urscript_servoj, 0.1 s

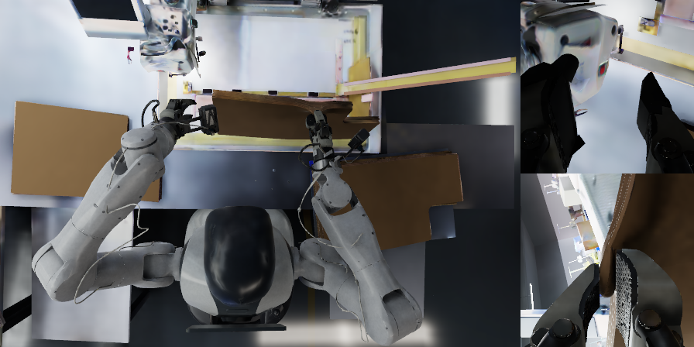R joints -62 66 96 -138 166 -9 -16, 437 -222 385, 95 10 -30, -30 4 -95, 9. L joints 89 58 -129 -98 -20 -41 -46, 438 137 425, 55 -25 -80, -84 -10 -54, 32. Camera 268 -19 1421, 0 -4 -100, 1 -100 4
servoj([-1.0901, 1.1553, 1.6789, -2.4151, 2.9037, -0.1609, -0.2751]) # right
rq_move(236) # right
servoj([1.5516, 1.0073, -2.2465, -1.7144, -0.3537, -0.7117, -0.8081]) # left
rq_move(188) # left

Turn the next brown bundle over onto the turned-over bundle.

rq_move(255) # right
rq_move(186) # left
